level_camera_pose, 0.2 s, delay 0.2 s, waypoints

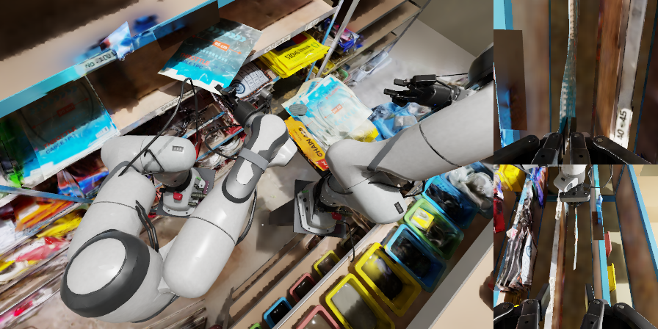R 531 528 476, -97 1 26, -1 -100 0, 44. L -89 535 463, -67 0 74, 2 100 2, 6. Camera 1167, 1 95 32, 100 -2 0
R633632369403501526499400500044 L478634366433500574502600502006

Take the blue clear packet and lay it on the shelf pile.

R633633369403500525500400500044 L464634361414500551500600500000
